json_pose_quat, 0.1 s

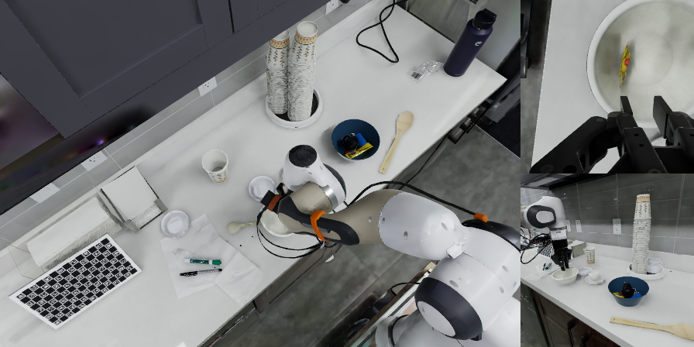R 497 5 103, 0 3 -100, 97 23 0, 26. Camera 202 323 1241, 36 -25 -90, -63 -77 -5
{"arm": {"position": [0.497, 0.005, 0.103], "rotation": [0.010, -0.619, -0.785, -0.010], "gripper": 0.026}}

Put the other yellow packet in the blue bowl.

{"arm": {"position": [0.486, 0.015, 0.106], "rotation": [-0.002, -0.622, -0.783, -0.001]}}
